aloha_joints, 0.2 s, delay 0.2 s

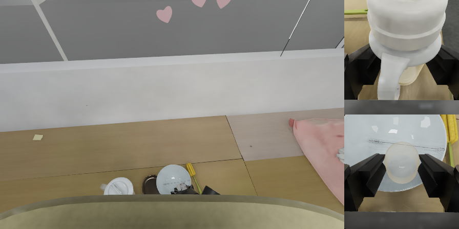R joints -88 97 43 -66 -26 47 42, 403 -45 108, 51 15 -85, 31 -95 1, 41. L joints -82 -105 140 -24 32 -21 -3, 258 -68 51, 20 -79 -58, -97 -25 0, 48. Torso joints 433. Base. Camera 117 -1 1032, 66 0 -75, 0 -100 0
[-1.436, -1.835, 2.440, -0.418, 0.566, -0.362, -0.048, 0.62, -1.543, 1.693, 0.750, -1.159, -0.462, 0.816, 0.738, 0.53, 0.433, 0.000, 0.000, 0.000]

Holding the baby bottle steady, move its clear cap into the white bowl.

[-1.436, -1.835, 2.440, -0.418, 0.566, -0.362, -0.048, 0.49, -1.503, 1.831, 0.760, -0.966, -0.675, 0.799, 1.010, 0.39, 0.433, 0.000, 0.000, 0.001]
